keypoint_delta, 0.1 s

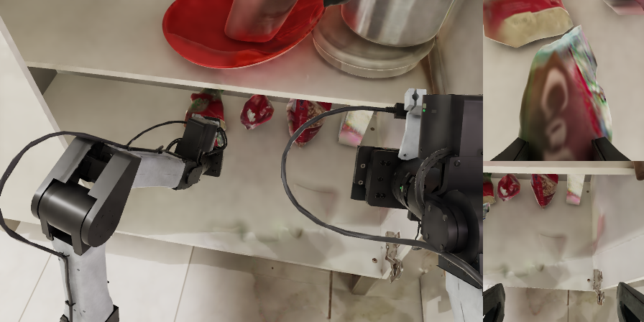R 205 431 301, 8 70 71, 99 0 -12, 81. L -86 778 584, 11 70 70, 98 3 -19, 33. Camera 1031, 0 81 59, 100 0 0

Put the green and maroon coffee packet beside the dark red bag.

R500500500496500501505500499 L467483520469484520534487507
